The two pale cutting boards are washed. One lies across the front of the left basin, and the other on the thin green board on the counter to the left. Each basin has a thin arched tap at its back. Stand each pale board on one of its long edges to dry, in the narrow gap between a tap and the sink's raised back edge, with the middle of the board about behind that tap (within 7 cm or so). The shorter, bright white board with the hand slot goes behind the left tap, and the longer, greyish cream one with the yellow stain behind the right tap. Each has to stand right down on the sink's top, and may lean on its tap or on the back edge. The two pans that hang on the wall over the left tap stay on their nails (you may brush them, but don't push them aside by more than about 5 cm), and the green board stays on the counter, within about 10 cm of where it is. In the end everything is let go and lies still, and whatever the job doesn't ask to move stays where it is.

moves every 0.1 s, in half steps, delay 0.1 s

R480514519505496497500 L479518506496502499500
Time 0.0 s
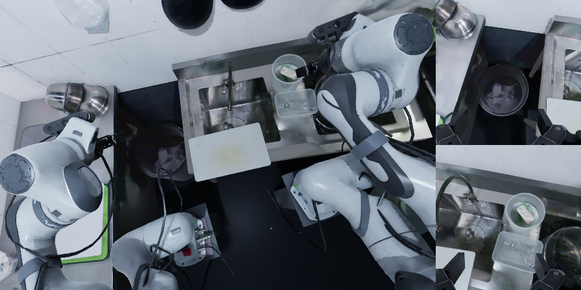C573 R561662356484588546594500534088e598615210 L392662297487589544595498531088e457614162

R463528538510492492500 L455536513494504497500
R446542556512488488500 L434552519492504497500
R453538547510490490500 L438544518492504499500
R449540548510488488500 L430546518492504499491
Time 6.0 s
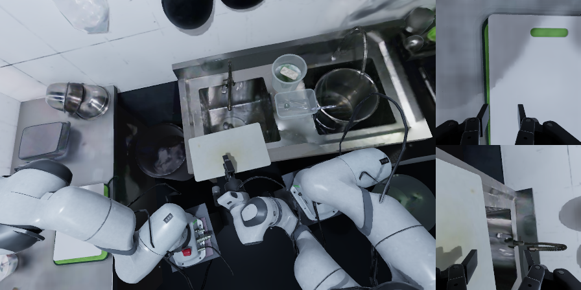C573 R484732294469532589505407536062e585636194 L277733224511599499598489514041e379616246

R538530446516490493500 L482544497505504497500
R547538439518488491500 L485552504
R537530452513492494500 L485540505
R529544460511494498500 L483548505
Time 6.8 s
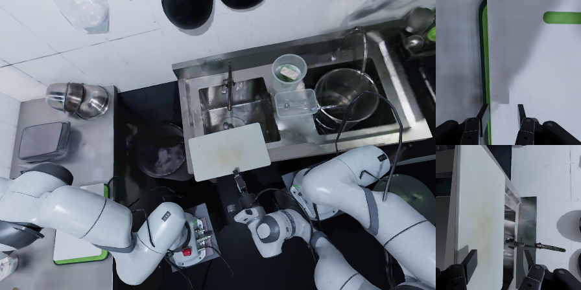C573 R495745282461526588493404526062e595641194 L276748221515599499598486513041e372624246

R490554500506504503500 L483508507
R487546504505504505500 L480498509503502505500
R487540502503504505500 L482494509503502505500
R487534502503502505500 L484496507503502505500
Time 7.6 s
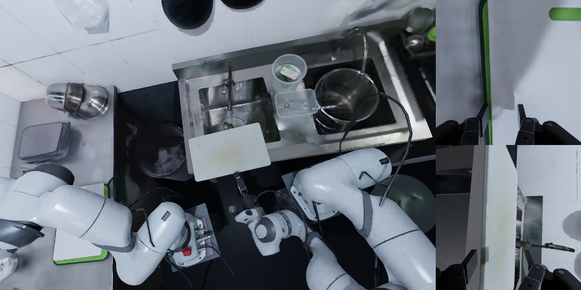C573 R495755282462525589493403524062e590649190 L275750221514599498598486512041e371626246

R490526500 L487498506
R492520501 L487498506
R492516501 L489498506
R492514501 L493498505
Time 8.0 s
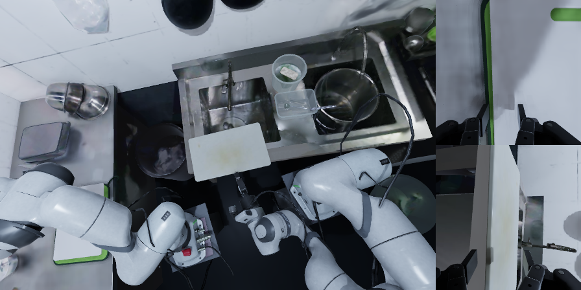C573 R495758282462524589493403523062e589651190 L274750221513599499598487512041e370626246

R492512499 L497498504
R492512499
R494512499
R494512501
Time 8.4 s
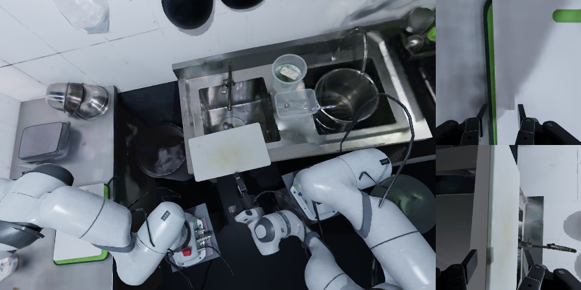C573 R495758282462524589493403523062e589651189 L274750222513599499599487512041e370626245

R494512501
R494512501
R494512501
R494512501
R494510501
R494508501
R496504499
hold
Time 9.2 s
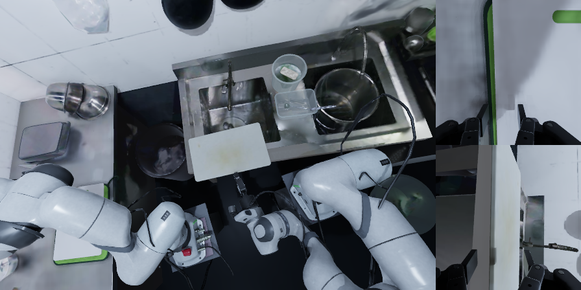C573 R494759282462524589495403523062e588653189 L274750222513599500599487511041e370626245

hold
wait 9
R497508516
R494520533
R491520551
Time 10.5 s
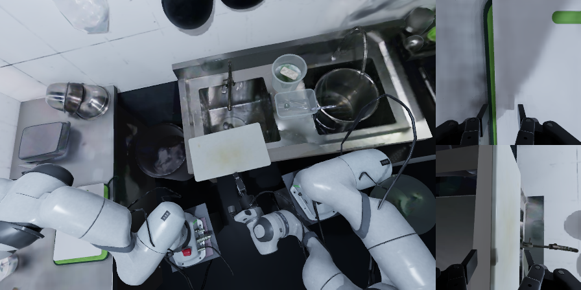C573 R494760282462523589495403523062e588654189 L274750222513599500599487512041e370625245

R484520566
R481512574
R481508574
R484490554
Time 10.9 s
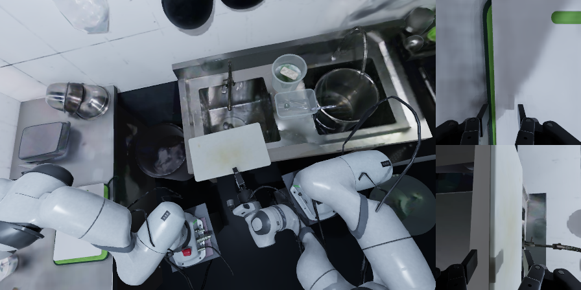C573 R493762289463524590495403524062e585659188 L274750222513599500599487512041e370625245

R488474534
R491454517
R493440507
R496440501498496498486
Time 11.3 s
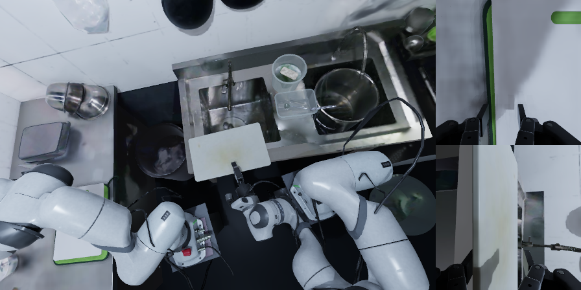C573 R491759295463522590497403523062e583661187 L274750222513599500599487512041e370625245

R502448500499496496486
R504460503499496494460
R503470507501496494460
R503480507501496492460
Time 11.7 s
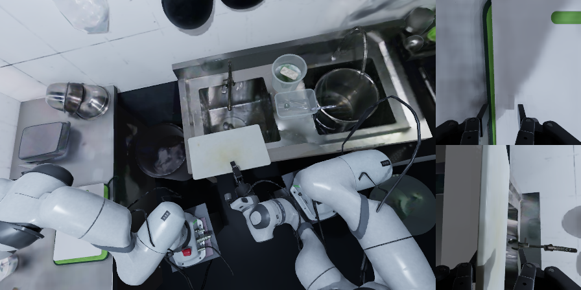C573 R491754294463523590498403524044e585658188 L274750222513599500599487512041e370625245

R501482508501496494461
R500482510501496494471
R498482510501496494481
R498438510503496494489
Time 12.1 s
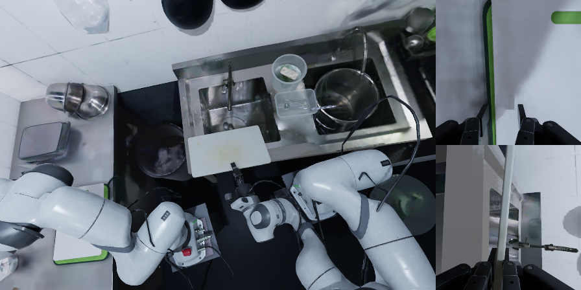C573 R491754294463524590498403525011e586656188 L274750222513599500599487512041e370625245

R500396510503496494489
R502356511505498495489
R510334514505498495490
R519370518505500495490
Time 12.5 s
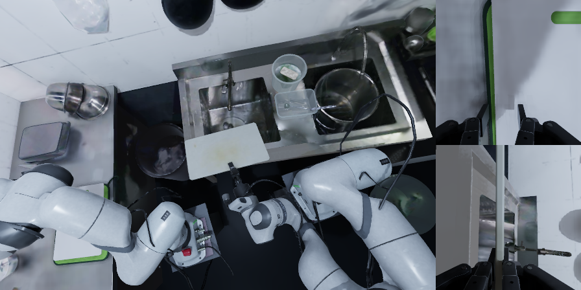C573 R488745293461525589498403526010e588651190 L274750222513599500599487512041e370625245

R529414521507502493490
R526454523507502493490
R516466523509500493490
R506466523513500496490
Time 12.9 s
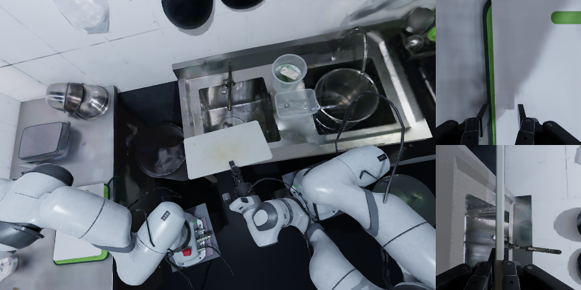C573 R490735293462527588497404528010e594641193 L274750222513599500599487512041e370625245

R500464522513498496490
R498462522513498498490
R498462522513498498490
R494434523509502497490 L498504500
R488404524507504495490 L496508499
R484380524503506494490 L496512499
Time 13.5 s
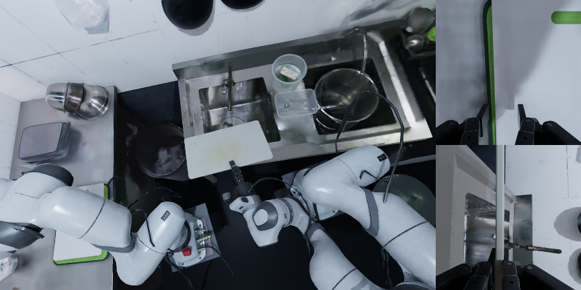C573 R490734293462528588496404529010e594639194 L274750222513599500599487511041e370625245

R494396521503506494490 L496512499
R501400520501506492490 L496514497
R502402521501506492490 L495514495
R497390520501506492490 L495514495
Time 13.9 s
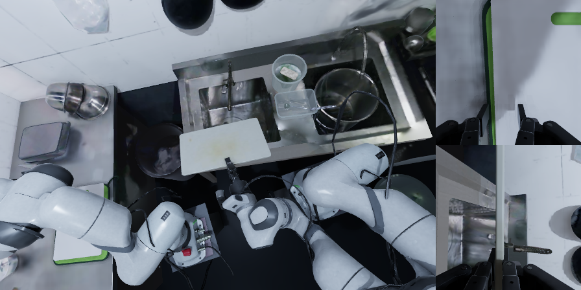C573 R487721294465532588497406533010e597630199 L274750222513599500599487511041e370625245

R497406520503504492490 L495514495
R497404520501504492490e537454545 L495514495
R494398521501502492490e537456545 L495514495
R490386523501504492490 L495512495
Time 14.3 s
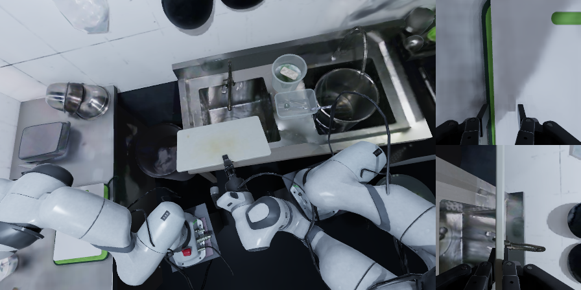C573 R485710294469536588497407537010e600622205 L274751222513599500599487511041e370625245

R492406521503502494490 L495512495
R492406525501502494490 L494510497
R489398530501502494490 L494510497
R485386538501502494490 L492508499
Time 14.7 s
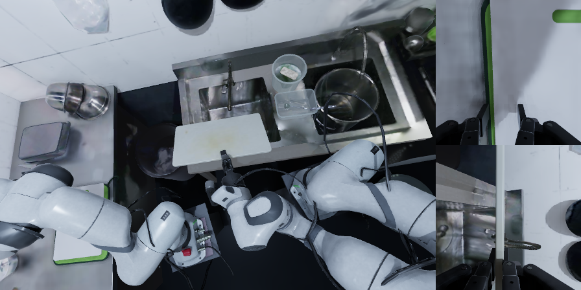C573 R485700297472542586496410543010e604616211 L274751222513599500599487511041e370626245

R484380548499500494490 L492508499
R484382556499498494490 L492506499
R487384563499498494490 L492504499
R490388569499498494490e508480526 L492504501
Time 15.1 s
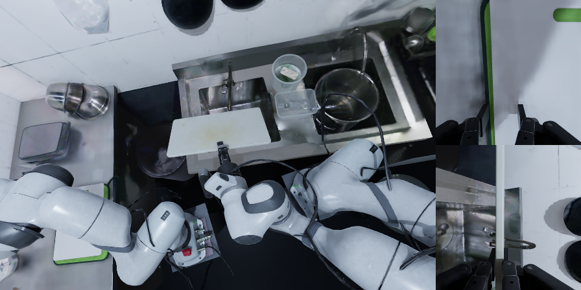C573 R483690302474547584496412548010e605613215 L274752222513599500599487511041e370626245

R489392573499496496490e503478527 L492504501
R489396575497496495490 L492504501
R490416557499494496490 L492504501
R488418559497494495490 L492504501
